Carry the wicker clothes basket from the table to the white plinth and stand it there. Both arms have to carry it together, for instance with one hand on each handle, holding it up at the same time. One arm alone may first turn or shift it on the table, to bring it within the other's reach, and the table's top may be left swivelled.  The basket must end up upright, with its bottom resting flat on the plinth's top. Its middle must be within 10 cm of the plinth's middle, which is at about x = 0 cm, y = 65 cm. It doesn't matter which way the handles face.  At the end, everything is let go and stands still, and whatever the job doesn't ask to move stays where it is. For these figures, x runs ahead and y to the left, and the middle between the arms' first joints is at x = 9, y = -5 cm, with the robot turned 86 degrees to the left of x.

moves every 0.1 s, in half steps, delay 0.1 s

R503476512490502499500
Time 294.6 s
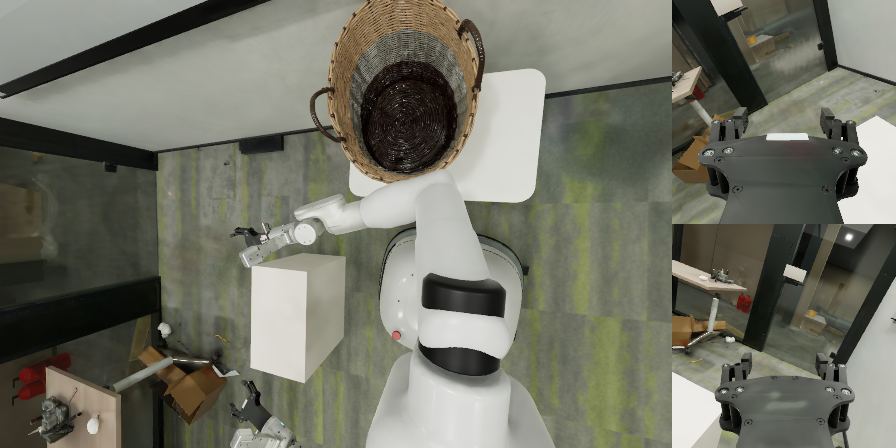C612 R355664226403504478522534408071e497643259 L348669107406517530465465413070e485639063

R504452524480506498500
R508428539474508496500
R512420547467510495500
R515418557466510497500
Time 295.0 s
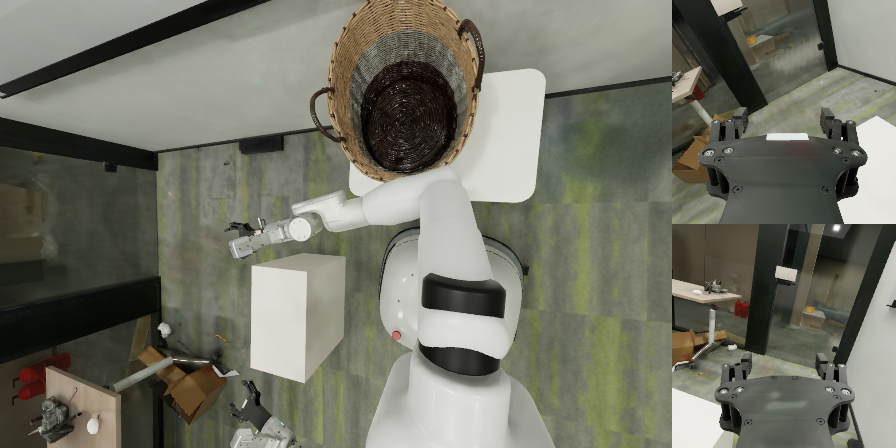C612 R356656230402504481520521404071e499642260 L348669107406517530465465413070e485639063

R520424558466510497500
R524432566465510495495
R526436568468510497495
R531442573468512497495
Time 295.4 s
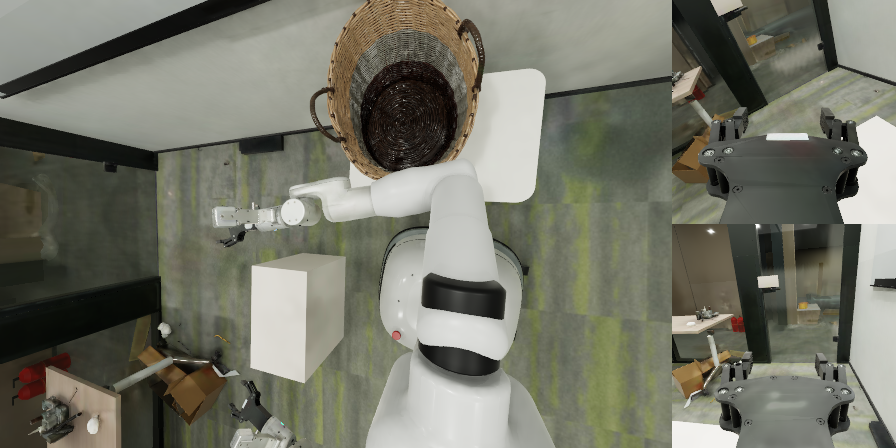C612 R360640244401503488512491401068e506640263 L348669107406517530465465413070e485639063

R533448575465512495500
R535458571469510495500
R534464567474510496500
R529474554480508498500
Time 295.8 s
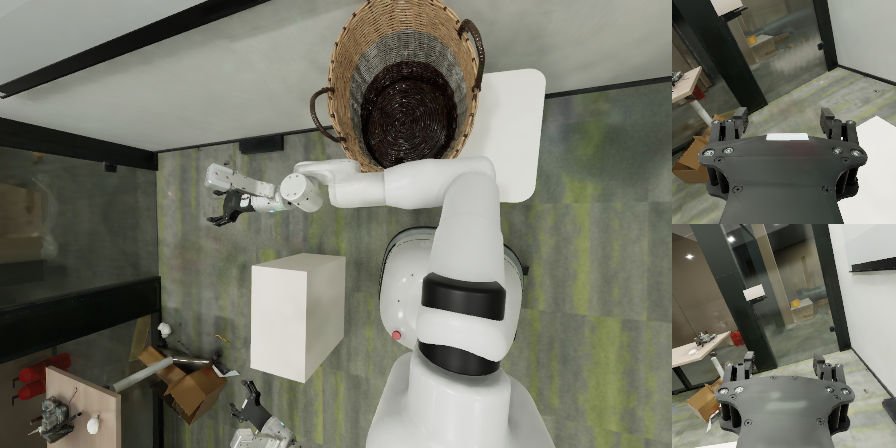C612 R366630257400505494504467406065e512639264 L348669107406517530465465413070e485639063

R529478554480508498500
R533480557476508496500
R533480555478508498500
R537484557478508498500
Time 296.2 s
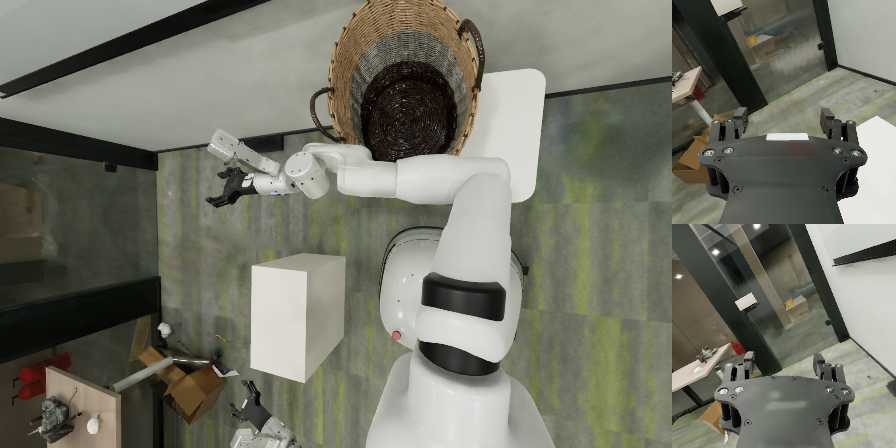C612 R372626268400506498499452412065e517639263 L348669107406517530465465413070e485639063

R542486558476508496500
R539486557478508496500
R541488554478508496500
R547490556476508496500
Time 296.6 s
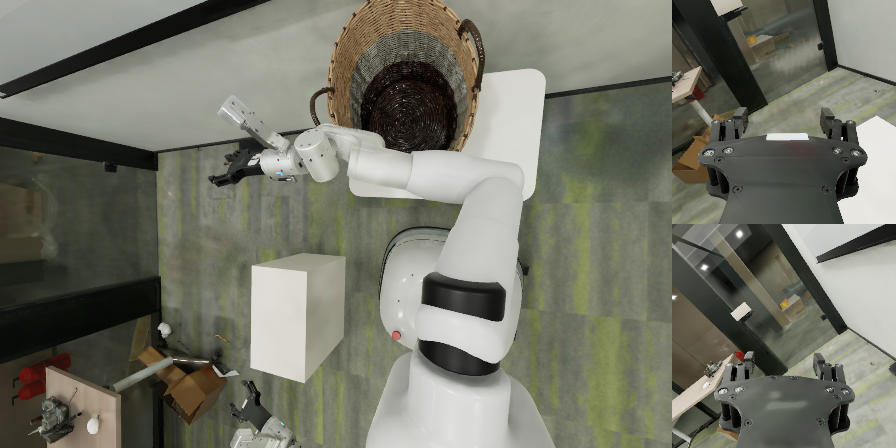C612 R380623279400509502493437422065e522639262 L348669107406517530465465413070e485639063

R547490556478508498500
R549492554478508498495
R553494551476508496495
R553494547478508496500
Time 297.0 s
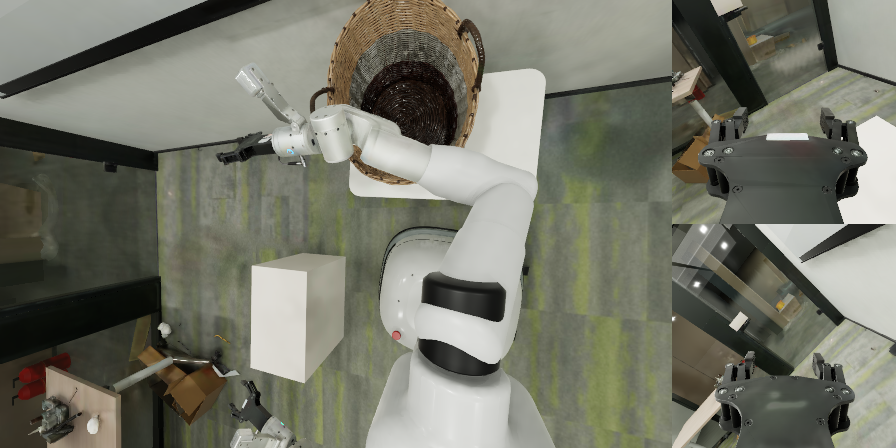C612 R390621289401512504488425435063e526640259 L348669107406517530465465413070e485639063

R556492545478508496500
R560494543476508496500
R560494541478510498500
R562498536480508496500
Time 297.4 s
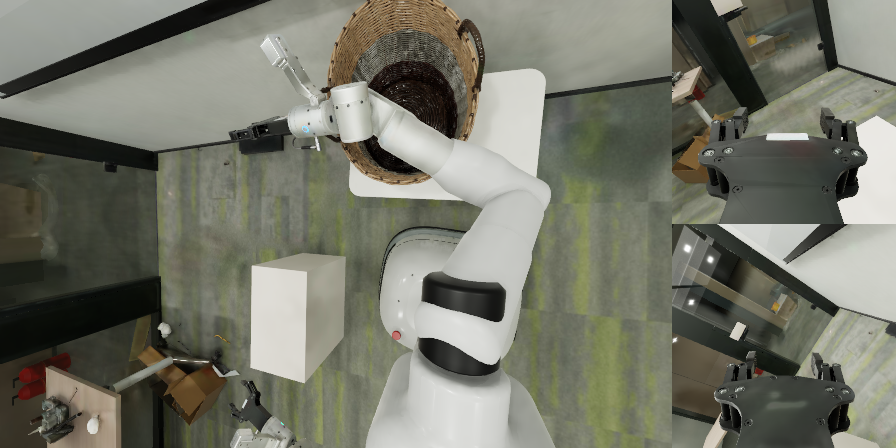C612 R401620297401515507483415450061e531640256 L348669107406517530465465413070e485639063

R565498534478508496500
R565498534478508496500
R567502528478508496500
R571504526480508496500
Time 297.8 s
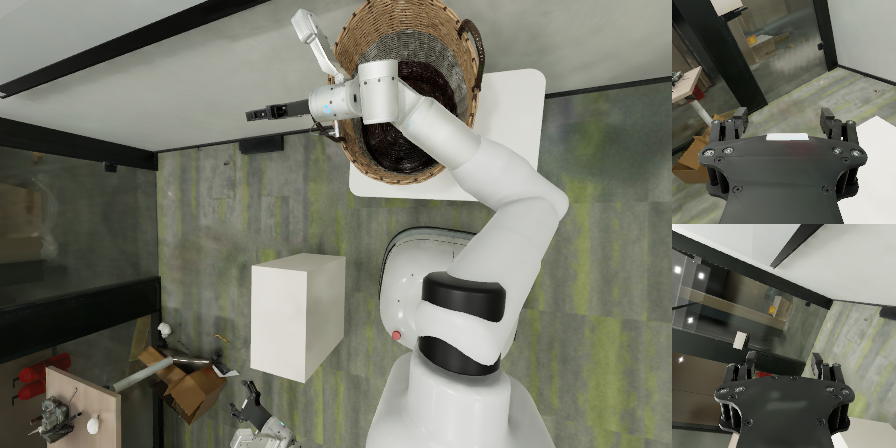C612 R413620303402519509479408467061e537639253 L348669107406517530465465413070e485639063

R570506524480508496500
R570512520482508496495
R570516514482506496495
R565518510484506496500
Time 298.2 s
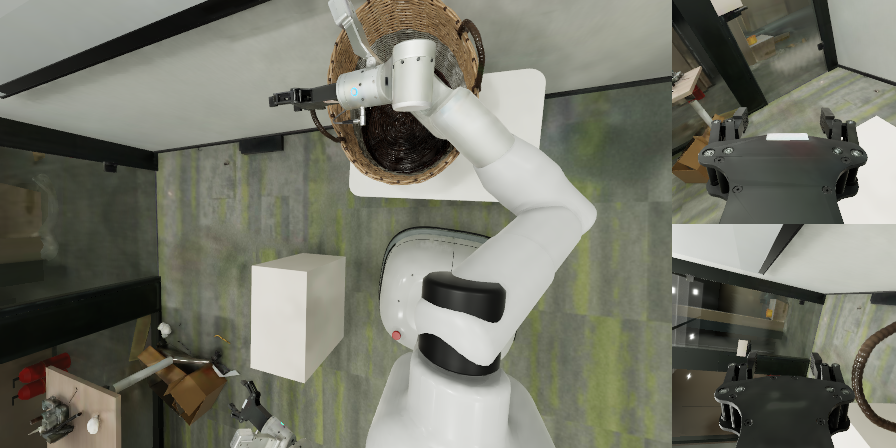C612 R427621307403522510476405482059e544637249 L348669107406517530465465413070e485639063

R543512510490504497500
R532516503494502499500
R528522501494502499500
R528522501494504499500
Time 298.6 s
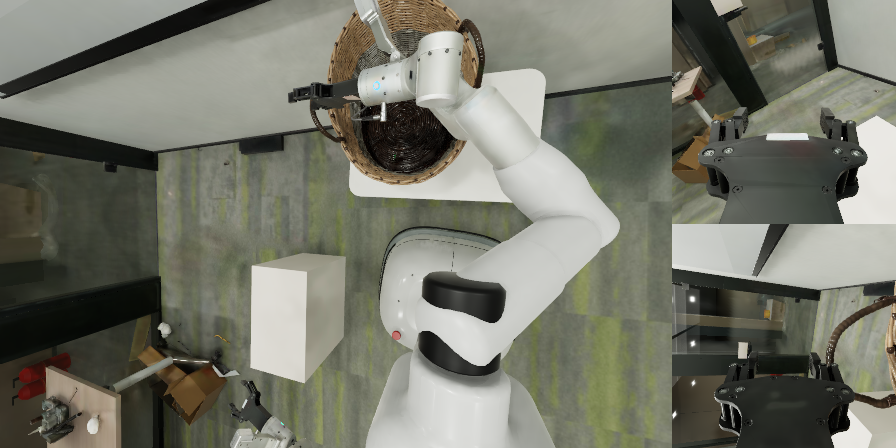C612 R435624308404525510474404489057e549635245 L348669107406517530465465413070e485639063

R522516500
R518512498496500500500
R514510499
R514510501
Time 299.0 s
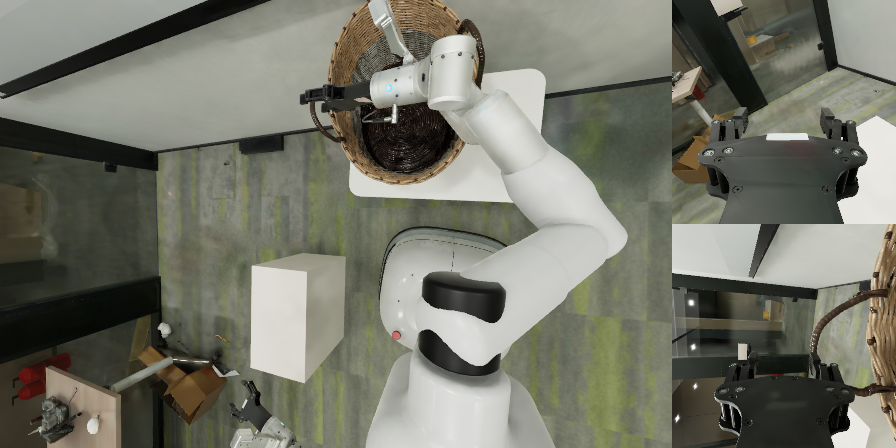C612 R439627307404525510474404492057e552635242 L348669107406517530465465413070e485639063

R514510501498502498500e520484494
R514512503e524480496
R512512499498502498500
R506508497
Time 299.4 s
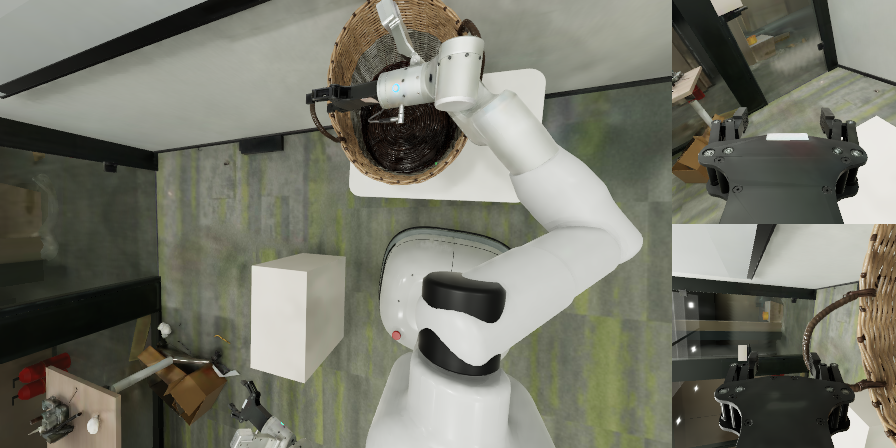C612 R442628308404526511473404494057e554633241 L348669107406517530465465413070e485639063

hold
hold
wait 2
R484520503
R470542505
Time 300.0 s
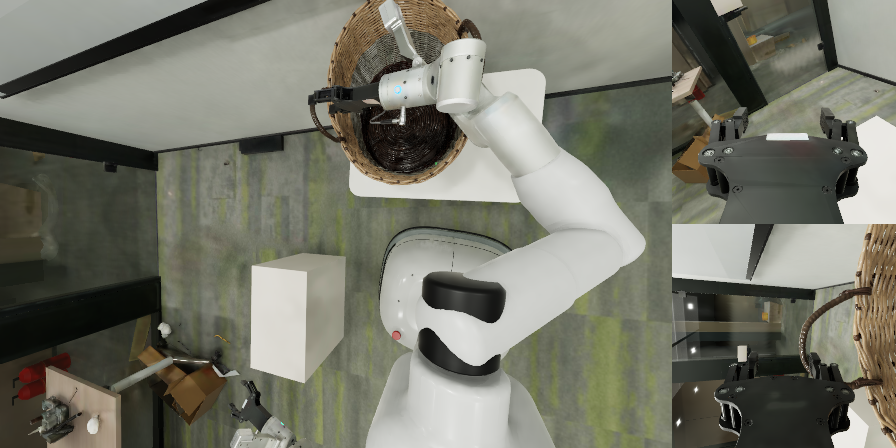C612 R442630308404526511473404494057e554633240 L348669107406517530465465413070e485639063

R454548506
R446544505
R442530505
R442522505
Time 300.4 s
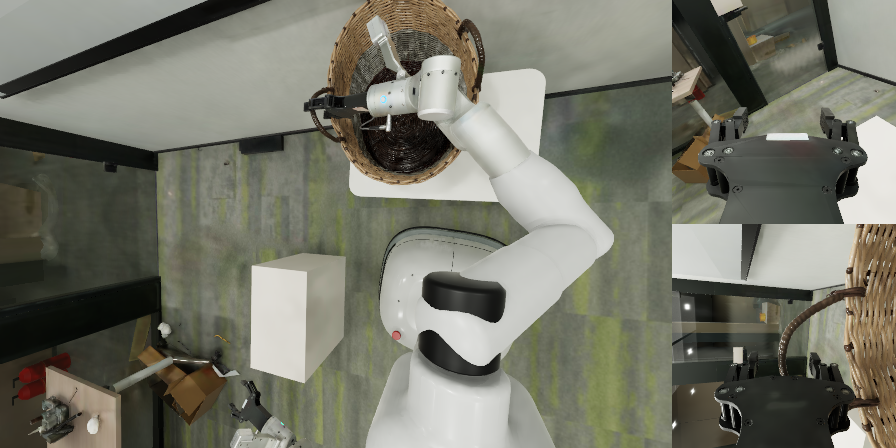C612 R433639309404527512473404494057e548638241 L348669107406517530465465413070e485639063

R464508503498500502460
R486500501498500502460
R498498502500500500460
R500500502500500500474
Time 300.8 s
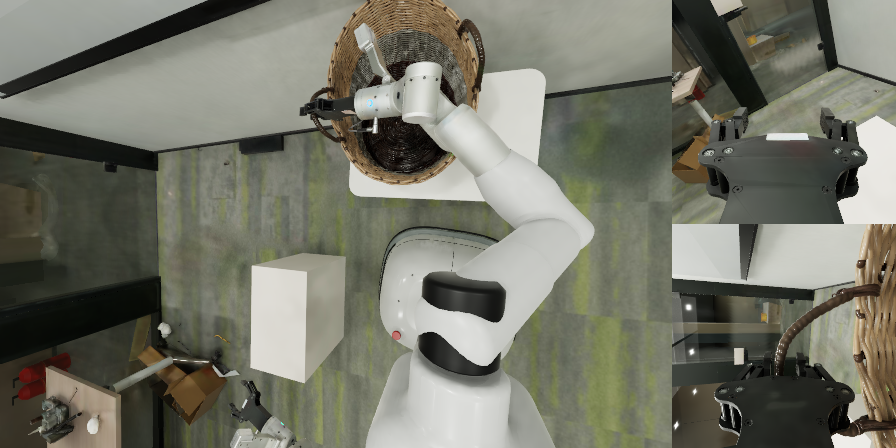C612 R428641309404526512473404495027e544640243 L348669107406517530465465413070e485639063

R500504502500500498487
R502506504500500498489
R502506504500500498489
R502506502500500498489
R498506478500492498490 L502492520503502494500
R496506454500484498490 L504486542509506487500
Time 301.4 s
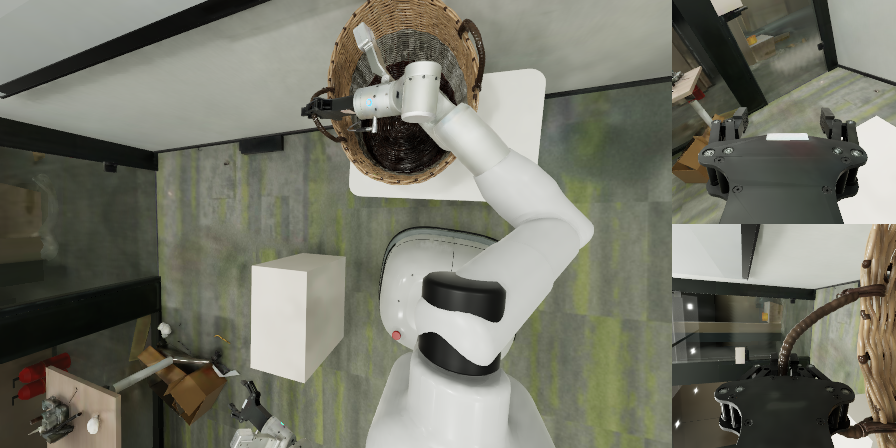C612 R427640309404525511474404494012e544640244 L348669107407519530465466413070e485639063

R494506432500476498490 L506474562513508485500
R491506425500474498490 L506472566512508483500
R491504427500476498490 L508470566513510485500
R491504427500476498490 L510470563513508485500
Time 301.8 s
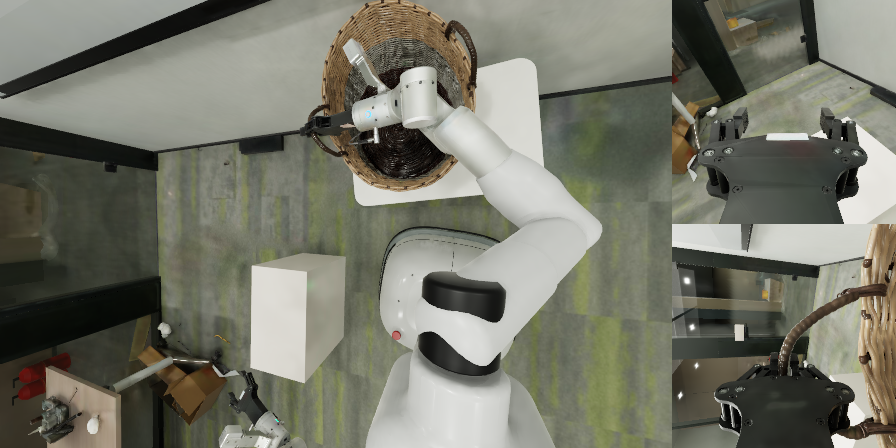C612 R426641296403526496475404490012e546638244 L349666118411527537457478413070e484639064

R491504423500476500490e523476514 L512472565513508485500
R491502425500478500490e526470518 L512470567513508487500
R493504424500478498490 L514474565511508485495
R491504425500480498490 L518474567513508485495
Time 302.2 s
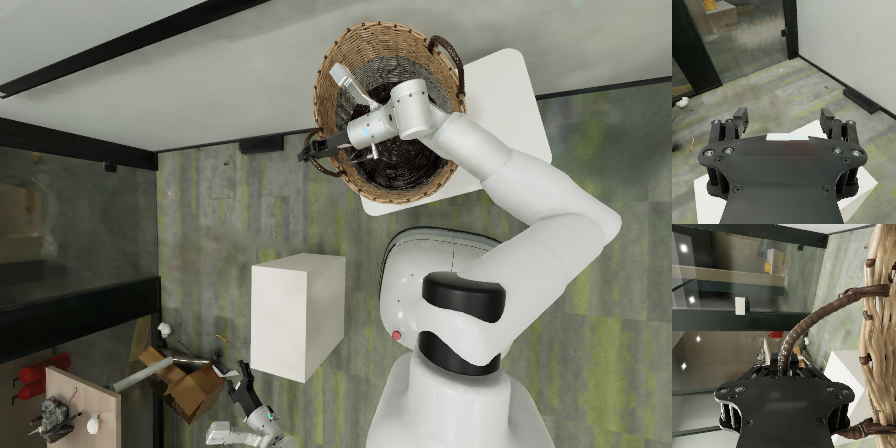C612 R424641282405525482477404487012e550635246 L352661130417534544451491413069e481640066

R491504425500480498490 L518472565513508485500
R493504422500480498490e518474518 L520474562511508485500
R493504426500482500490e520468522 L520472562511508487500
R495504430502484498490 L520476558511508489500
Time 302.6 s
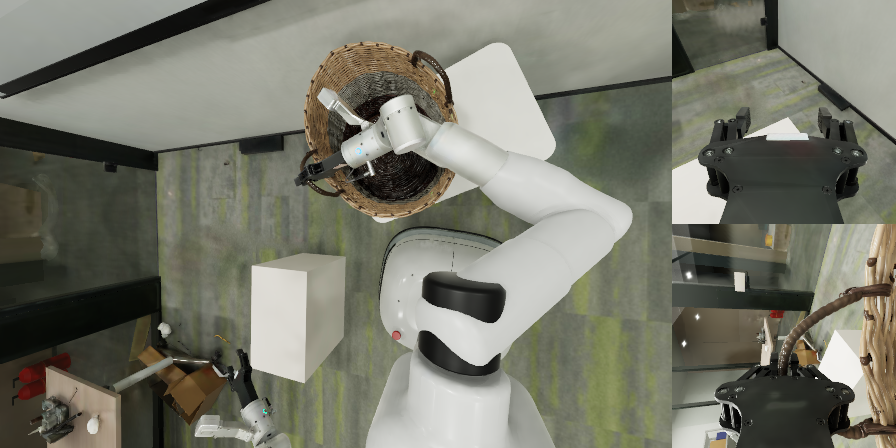C612 R422641268408525470479403484012e551632247 L356657143424540551446504416066e478641070

R498504454502490498490 L512484537505504493500
R496504462502492498490 L511488529503502494500
R497504464500492498490e507484513 L513488531505504491500
R497502464500492500490e507482515 L513486533505504493500
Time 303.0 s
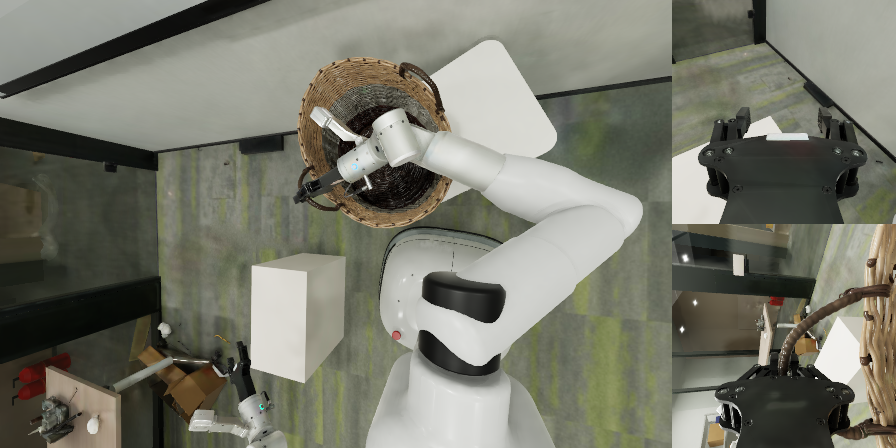C612 R422641259410526464479404482012e553630248 L358655149427542554444510418066e476642073

R499502470502494500490 L508488525504502496500
R498502476500496498490 L508492519504502496500
R498502480500496498490 L507494515
R498502480 L505494516504502498500
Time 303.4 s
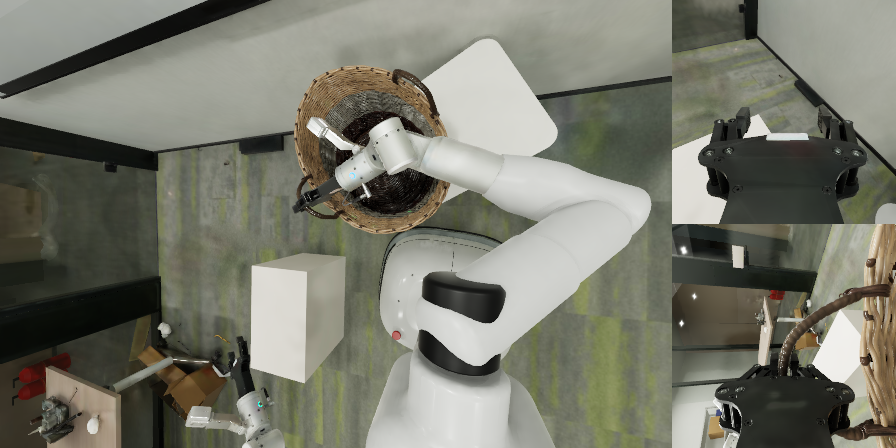C612 R421641253412526461480404482012e554628250 L361653155431544557443515419066e475643076

R498502482500496500490 L505492516
R498500482e503488514 L505494516504502498500
R499500484500496500490e503486514 L505494514
R501500488 L503496508
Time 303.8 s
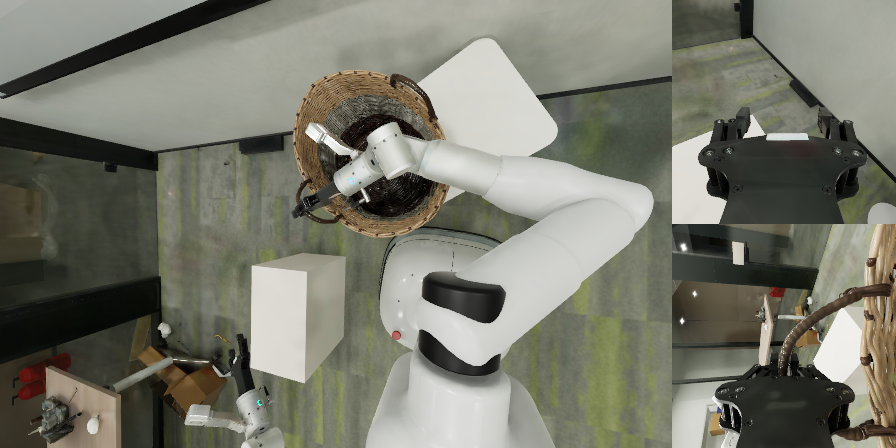C612 R421641250412526460480404482012e554627251 L362652157432544559442517420066e474643077

R501502494 L502498504
L500498502
hold
R500500498500498500540 L512492521503504494500
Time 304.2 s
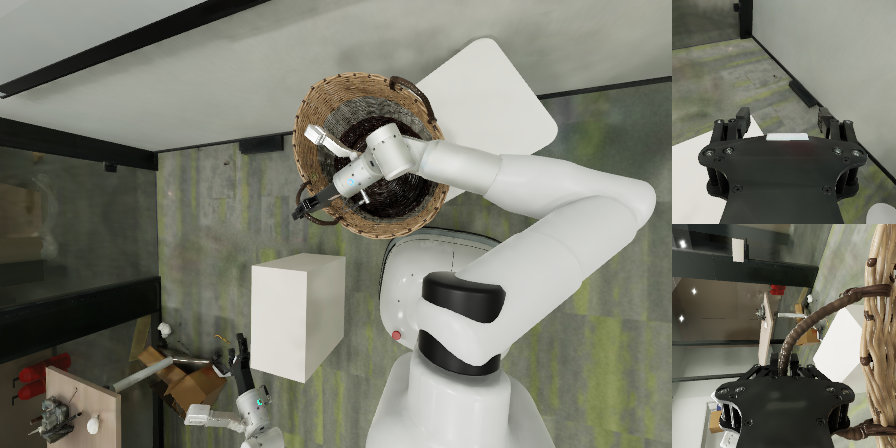C612 R421641250413526459480404482012e554626252 L362652158432544559442518420066e474644078

R500500498500498500540 L526486542507506487500
R515494509502500500537 L531476555509508487500
R530488517502502500517 L534474559511508487500
R528488517502502500505 L526478546509506489500
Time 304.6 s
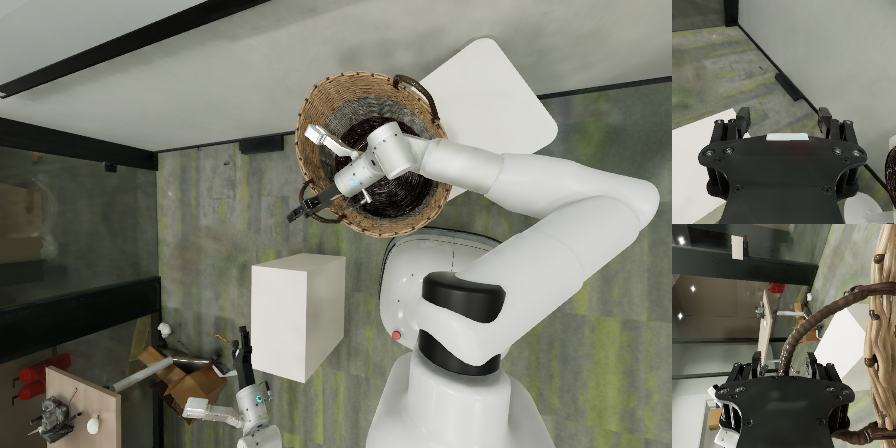C612 R423640250413526458480404481052e556625251 L367650166439547564441526424066e473645082

R538486525504504500500e531462493 L526478546507506489495
R552478535508506499500e543450486 L529478548507506489495
R556484537510506495500 L529476550509508489500e488500521
R554482537510508497500 L531480547509506489500e488498517
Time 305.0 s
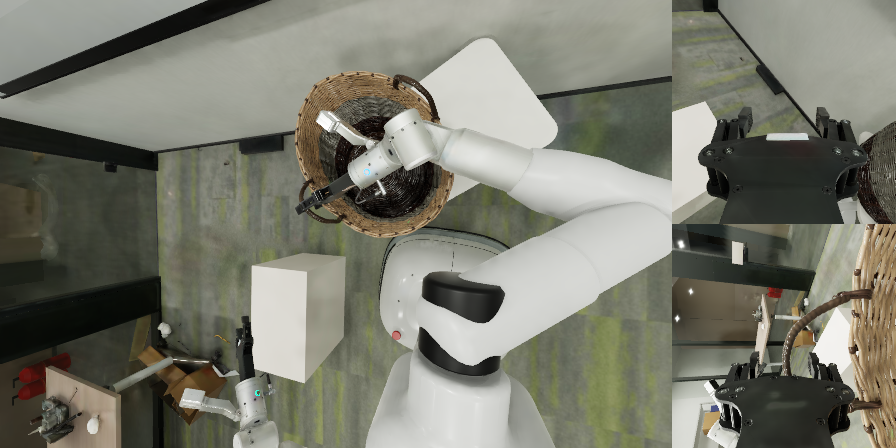C612 R431637255412528461479405478054e562618248 L374646176446548569440536428062e472646089

R556480541512510499500 L533484551507506489500
R552482539512510497500e536444477 L535484553507508489500
R550482542514510497500e536436481 L533482551507508489500
R558488543516510495500 L535482553507508489500e488496517
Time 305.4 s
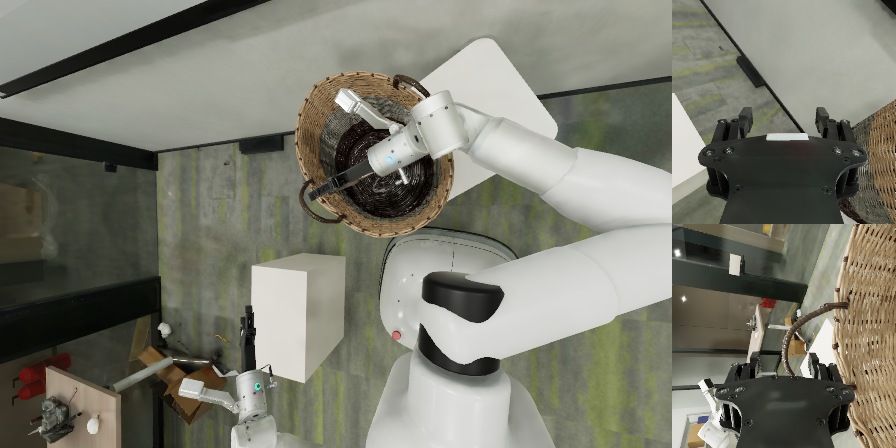C612 R441633263410531469477407472054e569611242 L380643186453549574440544433061e470646094

R554488539514510497500 L533484547507506489500e484494505
R552486541516510497500e521468464 L532490545505506491500
R554484545516512497500e521466462 L535488551507506489500
R552490543516512495500 L537486551507506489500
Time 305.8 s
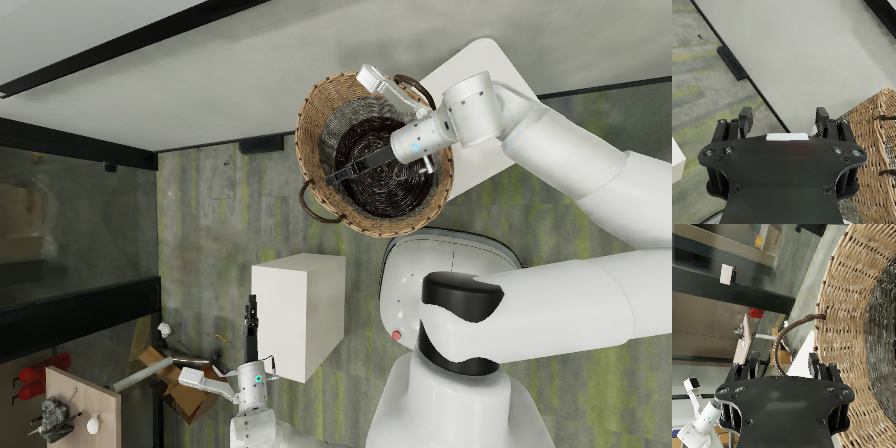C612 R451631269409535477474410465054e573605236 L386640194459548578441551437061e469646097

R552490541516510497500 L537490549505506489500e487494507
R556488545516512499500 L539490551505506489500e482490498
R552488545514514499500e511478463 L534494543503506492500
R552490545516512499500e511470467 L537490547505506491495
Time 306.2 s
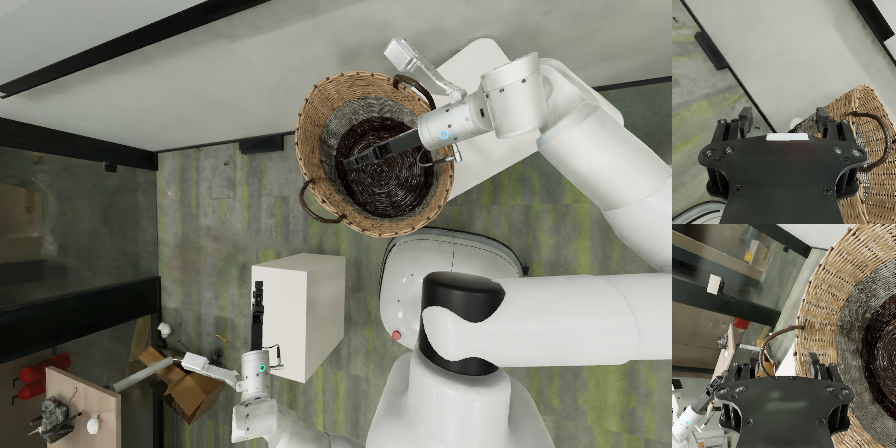C612 R462629277409540488468416457054e575603227 L393638204466548581443558442061e467645102

R561498547518512494500 L541490552505506491495e489494511
R556496545514512497500 L541494550505506491500e484492499
R554494543514512499500 L538498543503506494500
R559496547516512499500e503484472 L541496546505506491500
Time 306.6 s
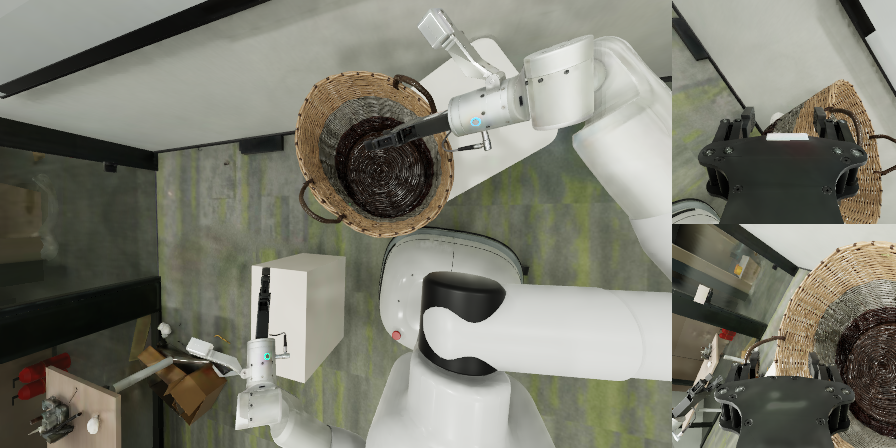C612 R474628287410543501463422450054e577599220 L402636215473546585445565447057e465644105

R554498543514512499500e506476475 L542494546505506491500e487492507
R556504543514512495500 L542496546503504492500e480488498
R558504545516514497500 L542500544501504494500
R554504543516512499500 L542498544503506494500
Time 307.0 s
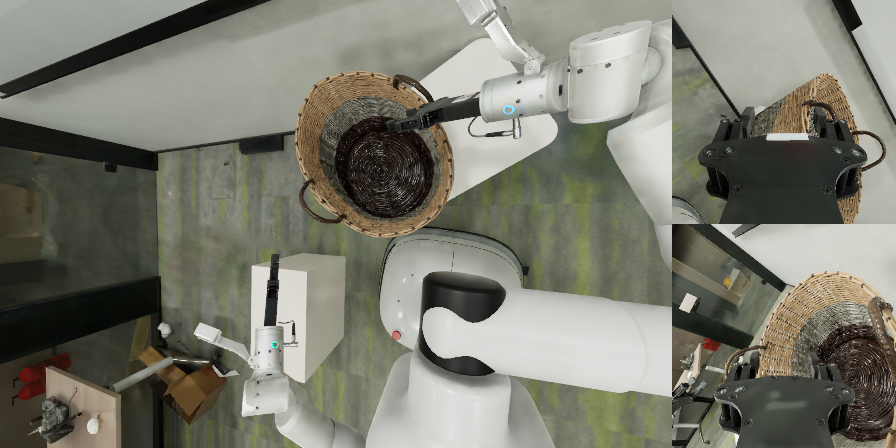C612 R484628295411544512457429444054e577597216 L410634224478544587447570451057e464643107

R550510545516512499500 L544498546503506494500e487492509
R547512548514512499500 L542502542503504494500e482488502
R542512542512510499500 L540504536
R529508527508506499500 L524504524
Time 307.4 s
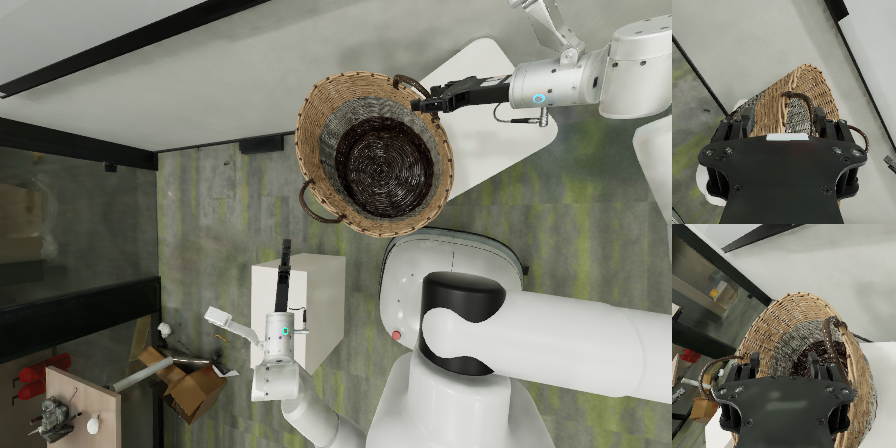C612 R494630304413544523452436440054e577599213 L418634232482543589449573455057e462642109

R512514521506506499500e494526499 L524500522502502498500e482488498
R502520522504506500500e492534503 L522504520e475486490
R498518520504504502500 L522506516
R499516516 L519504514
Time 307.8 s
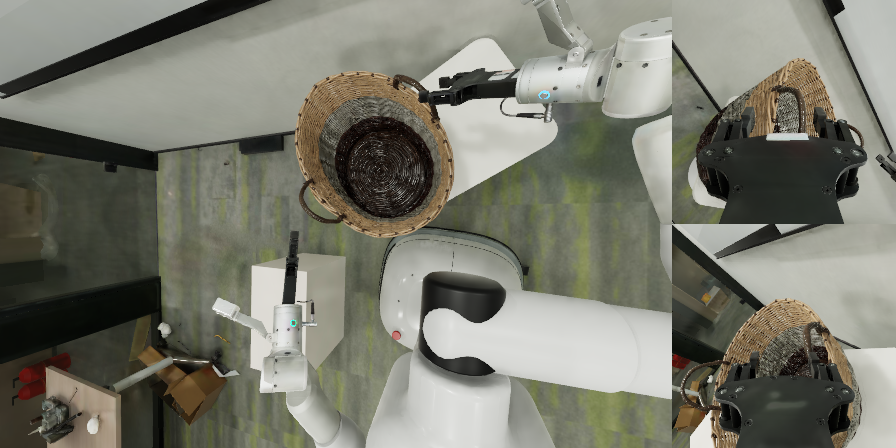C612 R497633308415544528449439439054e576602213 L423634237484542589450574456057e460641109

R499512512502502502500 L515500515500502498500
R499510512 L513502513e477484494
R499510512502502500500 L513502511e471482489
R499510514504502500500 L511504507
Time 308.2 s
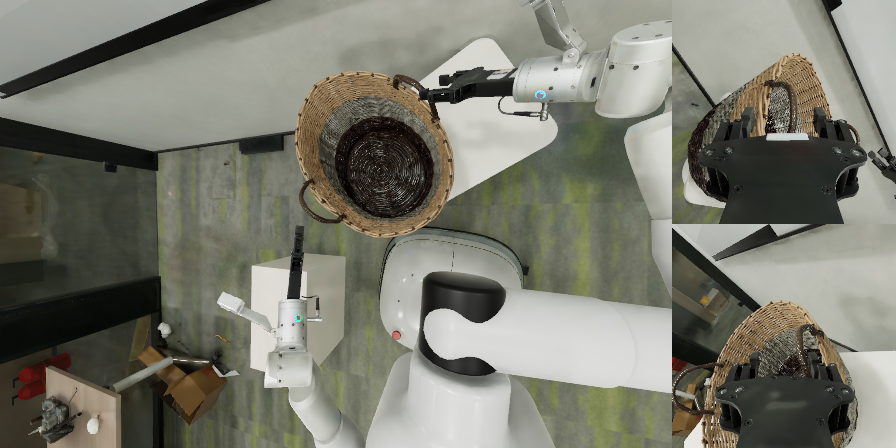C612 R497636310415543530448440439054e575604214 L426634240485542590450575456057e458639110

R499510514 L513504509
R499508508 L507502507
R498502504 L504500504e489492495
Le489492493
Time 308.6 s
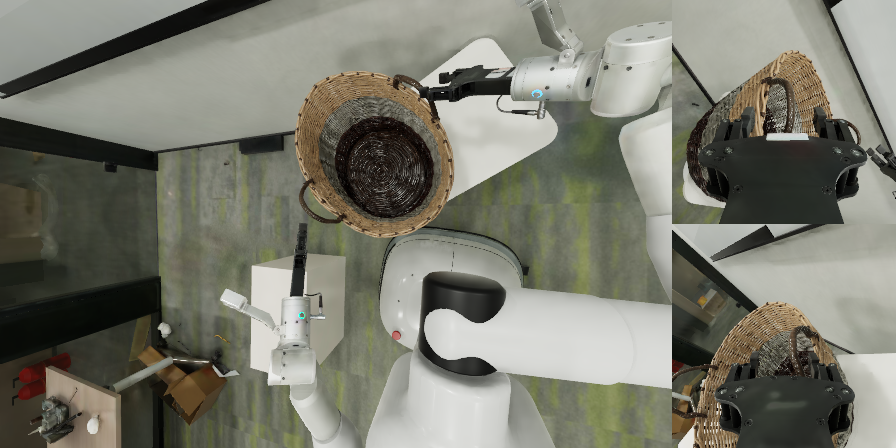C612 R496638312415543531448441439054e575605215 L427634241485542589450575456057e456638109

hold
hold
hold
R485514511 L502510522
R468530521 L502520546
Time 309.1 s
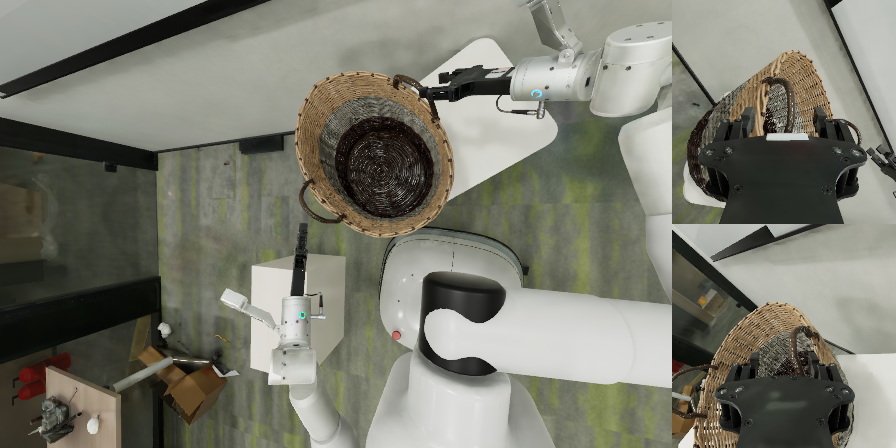C612 R496638312415543531448441439054e575606216 L427635241485542589450574456057e455637110

R452536523 L502526560
R448536523 L500528562e482476540
R448530521 L495528557e477470534
R450526519 L495528551
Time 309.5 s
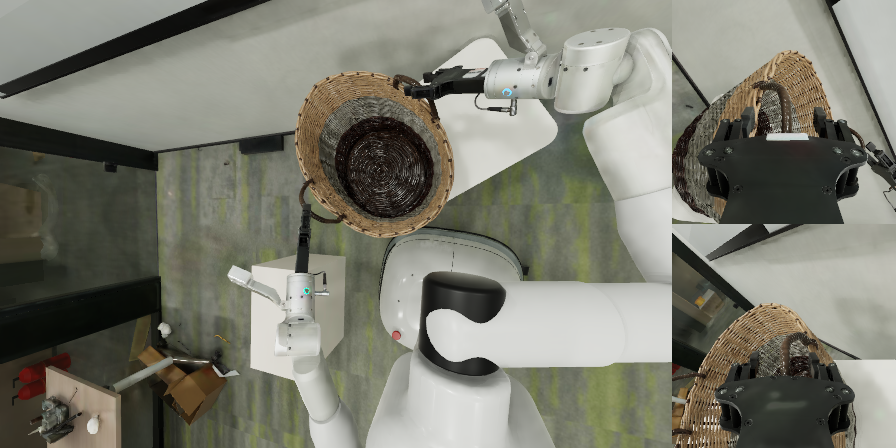C612 R487645317415543532447441439054e573612222 L427639253485542590450575456057e454635117

R471514511500500500460 L497516530500500500460
R490504501500500500460e501496506 L499506510500500500460
R500500500500500500460e504492500 L498502502500500500460
R500502498500500500476 L500500502500500500474
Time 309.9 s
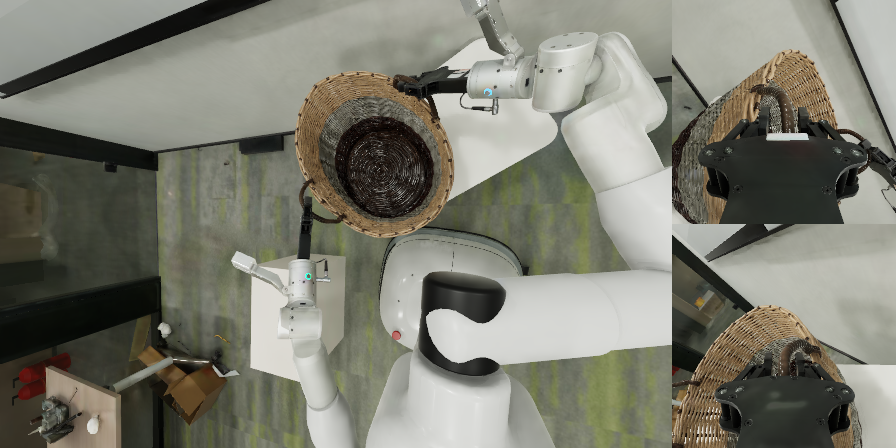C612 R483648319415542532447441439018e571614226 L427642258485542590450575457020e452632121

R498500498500500500489 L498502500500500500487
R500500498500500500488 L498502500500500500488
R500500498500500500488 L498502500500500500488
hold
R491484495 L492486497
R485466493 L485468493
R479444490 L477444492e463466495
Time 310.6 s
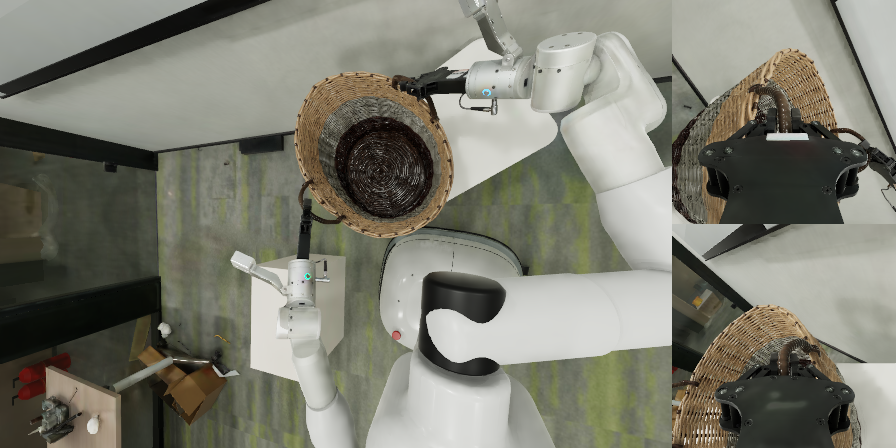C612 R482647319416544532447441439013e571614226 L426641257485543589450575456013e452631121

R477430492 L475428494e457456494
R484452496 L482448498
R494480499e505488506 L492476501
R498496500e504488502 L498490500
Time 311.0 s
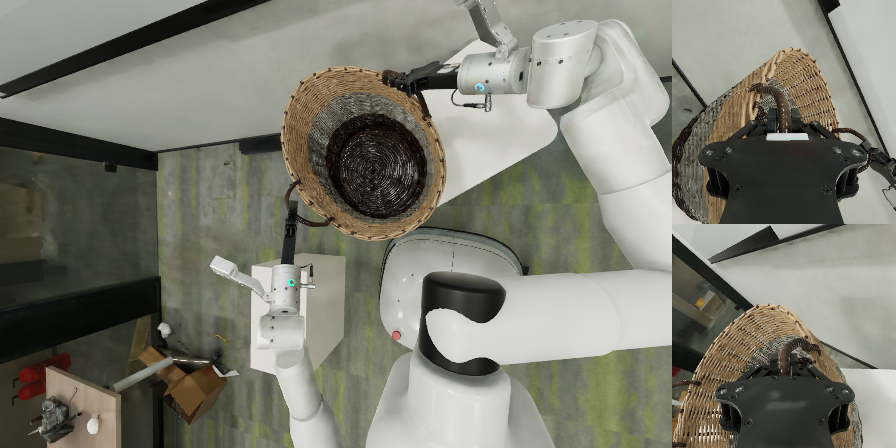C612 R479638317415543532447441439013e572613226 L423633256485543589450575456012e446626120

R500496500 L498490500
R498494500 L498490502
R498494502 L500490502
R498494502 L498490502
R500494502 L498490502
R500494500 L500490502
R500494500 L500490502
R500494502 L500490502
R500494502 L500490502
R500494502 L500490502
R474494496500498502490 L477490494502498500490
R447494493 L455490488
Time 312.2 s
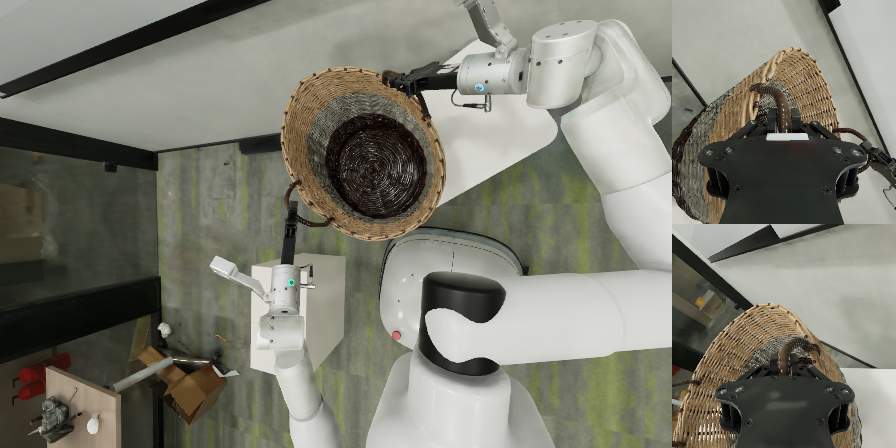C612 R478638317416543532447441439013e572612227 L422633256485543589450575456012e446626120

R429494489502494502490 L436492482500496500490
R426494487502494502490 L434494480500494500490e470468481
R426492487 L434496480e470466479
R426494483500494502490 L433498476498496502490
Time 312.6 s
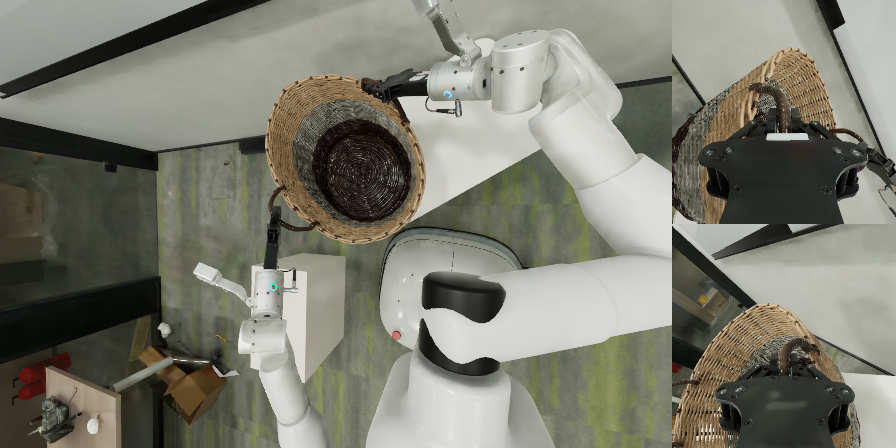C612 R465638315415543530449441438013e569616232 L411631253483542589452575455012e443623117

R424494483500494502490 L435500474498494502490
R426492483500494502490 L437498474500494500490
R426492481502494502490 L437500472500494500490
R426492479502494502490 L435500470e480474478
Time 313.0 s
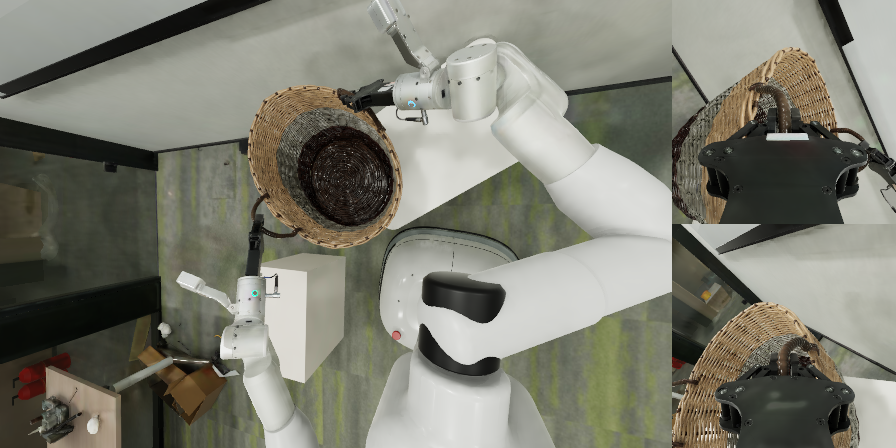C612 R451638312414544527450441436013e565620239 L399631248480542588453575453012e439619114

R426492479500494502490 L437498470500494500490e480470478
R428494477500492502490 L439500468500492502490
R427494475500492502490 L441502465500494502490
R429496474500494502490 L441502465500494500490
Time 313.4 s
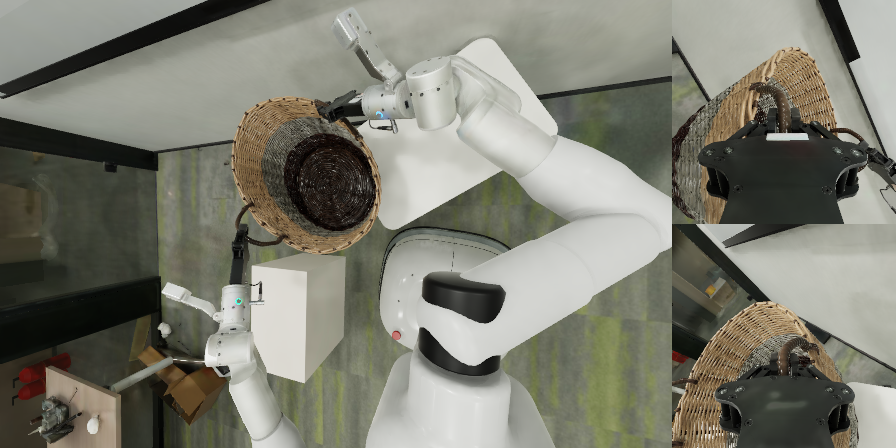C612 R437638308413544523453441434013e559623247 L388631242477542588455575452012e436615111

R427494475500494504490 L441500465500494500490
R427494471500494504490 L442500461500492500490
R429494470500492502490 L444500461500492500490
R431494468500492502490 L446500461500494500490e490480481
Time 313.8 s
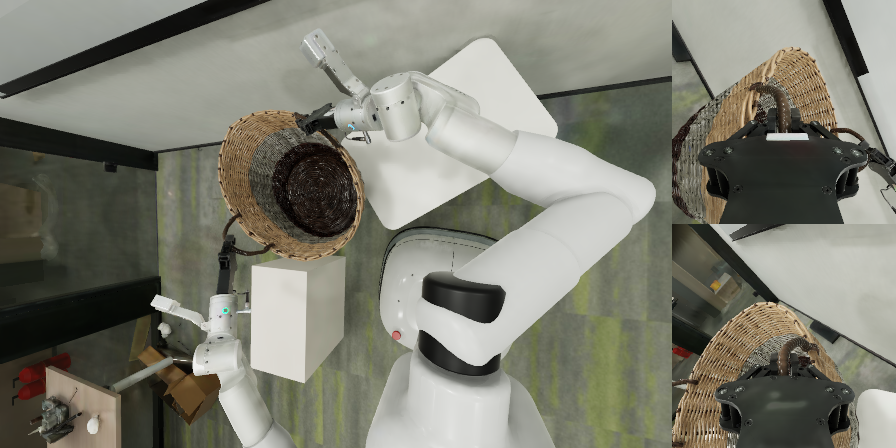C612 R424638304412543520455441432013e552626255 L377632235473542587457575450012e435613108

R429496467500492502490 L444500457500492500490e490480479
R431496466500492502490 L448502457500492500490
R433498466500492502490 L450504456500492500490
R432498462500492502490 L449504453500492500490
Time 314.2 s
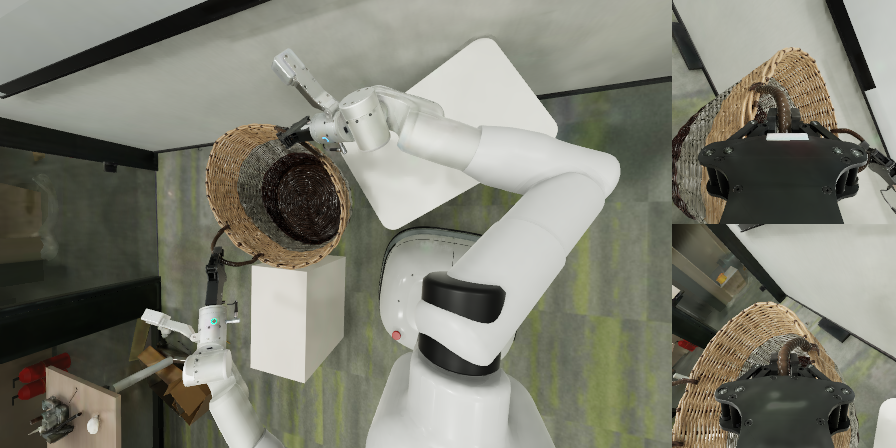C612 R410639298411543516459442430012e544626263 L367632227469542585459575448012e434611104

R434496462500492502490 L451502452500492500490
R436496460500492502490 L453502452500492500490
R436496458498492502490 L455502448500492500490
R436496458498490502490e448508521 L455502448500492500490
